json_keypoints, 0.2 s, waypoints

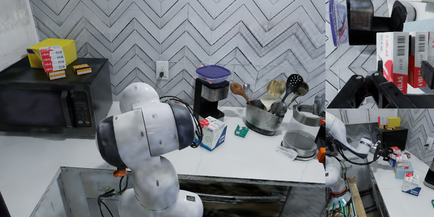R 520 -58 193, 70 -66 -27, -24 15 -96, 57. Camera -502 21 835, 86 -5 -51, -5 -100 1
{"arm": {"points": [435.9, 20.9, 226.1, 529.3, -63.7, 230.5, 510.9, -52.5, 156.2]}}

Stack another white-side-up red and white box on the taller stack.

{"arm": {"points": [453.3, 10.6, 223.5, 544.7, -73.9, 227.6, 531.1, -65.4, 162.9]}}
